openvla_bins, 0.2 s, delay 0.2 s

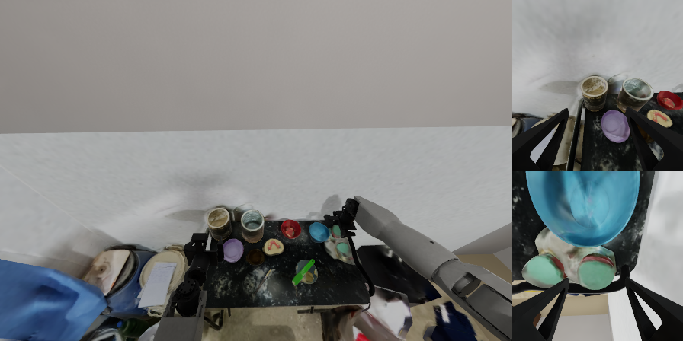R 450 313 872, -1 74 68, 4 -68 74, 89. L -185 272 636, 0 -35 94, 100 0 1, 89. Base. Camera 897, 0 -74 -67

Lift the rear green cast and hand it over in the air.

129 131 131 128 128 128 253 128 128 128 128 128 128 252 128 128 128
